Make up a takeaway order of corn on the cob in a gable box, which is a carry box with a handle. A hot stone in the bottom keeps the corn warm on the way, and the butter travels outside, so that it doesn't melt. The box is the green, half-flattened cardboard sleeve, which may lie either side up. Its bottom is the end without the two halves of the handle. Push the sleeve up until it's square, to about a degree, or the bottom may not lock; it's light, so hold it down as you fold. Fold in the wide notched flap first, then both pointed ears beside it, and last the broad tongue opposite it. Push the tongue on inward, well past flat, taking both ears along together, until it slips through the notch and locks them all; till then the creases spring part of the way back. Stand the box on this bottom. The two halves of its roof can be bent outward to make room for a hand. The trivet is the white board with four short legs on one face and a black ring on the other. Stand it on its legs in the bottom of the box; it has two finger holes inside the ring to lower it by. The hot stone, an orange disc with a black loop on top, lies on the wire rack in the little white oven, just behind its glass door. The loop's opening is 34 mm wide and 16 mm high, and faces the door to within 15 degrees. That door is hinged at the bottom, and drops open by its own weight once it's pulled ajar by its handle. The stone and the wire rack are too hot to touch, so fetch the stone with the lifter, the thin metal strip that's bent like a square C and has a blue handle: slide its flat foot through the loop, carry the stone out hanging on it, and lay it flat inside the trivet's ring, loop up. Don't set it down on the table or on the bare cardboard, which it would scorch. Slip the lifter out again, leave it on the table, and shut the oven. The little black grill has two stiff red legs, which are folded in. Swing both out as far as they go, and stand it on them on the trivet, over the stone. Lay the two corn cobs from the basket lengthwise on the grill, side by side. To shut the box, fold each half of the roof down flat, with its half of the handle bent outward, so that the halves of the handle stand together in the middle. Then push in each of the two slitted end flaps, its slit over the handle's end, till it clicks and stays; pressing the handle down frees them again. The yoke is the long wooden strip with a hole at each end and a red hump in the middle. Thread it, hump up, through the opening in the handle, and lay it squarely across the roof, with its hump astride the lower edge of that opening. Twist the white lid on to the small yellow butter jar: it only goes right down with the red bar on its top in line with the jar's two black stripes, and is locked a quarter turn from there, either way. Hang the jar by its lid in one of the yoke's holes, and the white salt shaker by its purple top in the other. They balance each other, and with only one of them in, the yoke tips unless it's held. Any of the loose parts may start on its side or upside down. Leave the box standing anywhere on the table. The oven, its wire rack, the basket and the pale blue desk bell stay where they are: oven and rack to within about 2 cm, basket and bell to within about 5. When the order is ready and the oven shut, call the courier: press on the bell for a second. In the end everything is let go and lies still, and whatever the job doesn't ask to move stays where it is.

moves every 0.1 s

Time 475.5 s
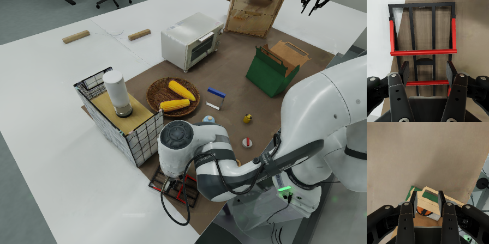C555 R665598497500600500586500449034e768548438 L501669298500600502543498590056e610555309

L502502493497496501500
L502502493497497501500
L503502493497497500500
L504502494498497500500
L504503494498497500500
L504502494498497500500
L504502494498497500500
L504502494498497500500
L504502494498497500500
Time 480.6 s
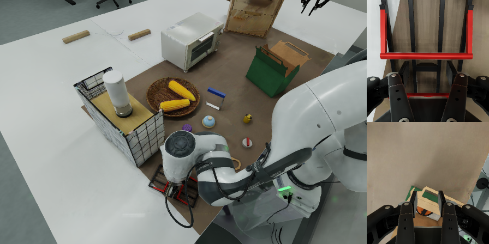C555 R665598497500600500586500449034e768548438 L503680296500600500540500592056e606556308

L497499501
L498499501
L498499501
L498500501
L498500501
L498500501
L498499501
L498499501
L498499501
hold
L499500501500500500460
L499500500500500500460
L500500500500500500460
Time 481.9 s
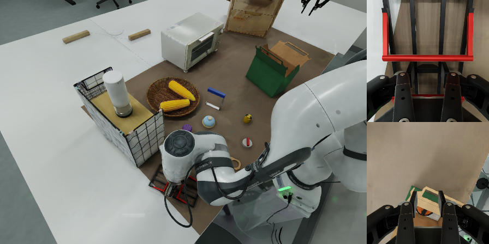C555 R665598497500600500586500449034e768548438 L502679296500600500540500592039e606556308

L500500500500500500461
L500500500500500500460
L500500500500500500460
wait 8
L501485500
L501470501
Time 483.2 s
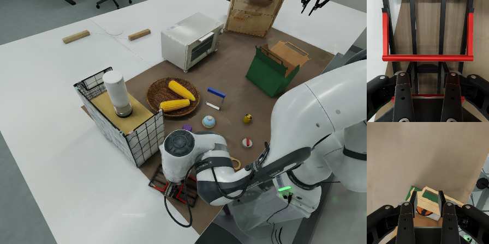C555 R665598497500600500586500449034e768548438 L502679296499600500540501592039e607556309

L503456502
L506458502
L515459512503500497490
L524463521506501496490
L529463529508501494490
